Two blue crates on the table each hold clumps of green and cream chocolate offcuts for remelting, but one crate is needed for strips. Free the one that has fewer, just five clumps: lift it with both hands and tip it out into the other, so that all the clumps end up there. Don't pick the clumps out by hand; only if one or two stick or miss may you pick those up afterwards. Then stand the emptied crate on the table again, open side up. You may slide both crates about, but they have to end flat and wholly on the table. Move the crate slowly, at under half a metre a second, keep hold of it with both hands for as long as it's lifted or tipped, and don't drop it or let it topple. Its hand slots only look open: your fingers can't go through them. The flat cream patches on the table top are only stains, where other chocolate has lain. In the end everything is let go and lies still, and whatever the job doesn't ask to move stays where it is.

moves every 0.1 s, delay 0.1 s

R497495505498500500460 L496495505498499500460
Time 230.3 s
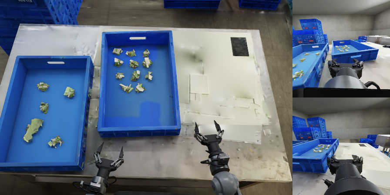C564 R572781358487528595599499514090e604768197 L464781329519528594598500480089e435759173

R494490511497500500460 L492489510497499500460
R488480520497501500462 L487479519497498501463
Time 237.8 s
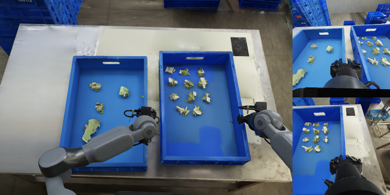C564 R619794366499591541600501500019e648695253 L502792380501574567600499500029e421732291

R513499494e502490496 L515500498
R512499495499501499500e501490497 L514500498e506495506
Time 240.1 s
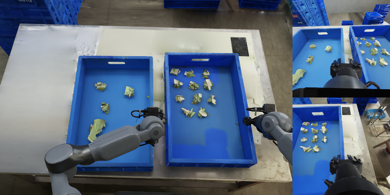C564 R627790362501592539600500497044e648685250 L510789378503575566600498498044e426730295

R484448505 L491453505
R477454508 L485459504
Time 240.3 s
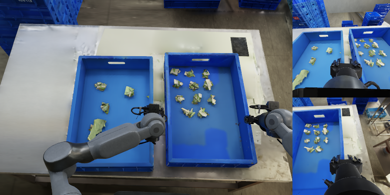C564 R627783362501592539600500497044e648680250 L511781378503575567600498497045e425728296

R464476505500498501500 L477475503499499500500e482476501
R460491503498498501500e484473521 L474485503498499500500e479476499
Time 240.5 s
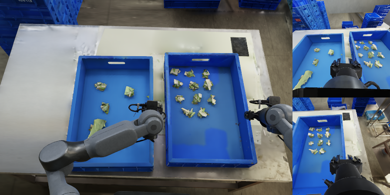C564 R622774364501592540600500497045e646672252 L508773378504575566600497497045e422723296

R456499502498498501500e481473526 L466495504498498502500
R458499503 L466500502498499502500
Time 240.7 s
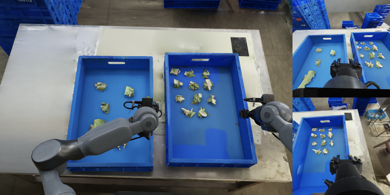C564 R614774364501592539600501497045e643668256 L502772379503576565600498498045e418719295

R457500502498498500500 L465501501498499501500
R456502501497498501500 L465499501497499501500e475481490
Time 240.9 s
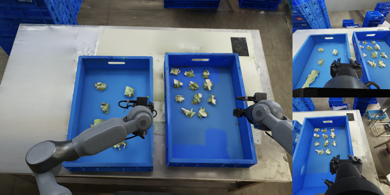C564 R609774365501592538600500497045e640665259 L497773378503577563600498497045e414718294

R455501503498498501500 L465498502497499501500e477477491
R456502502e478486524 L463497504498499501500
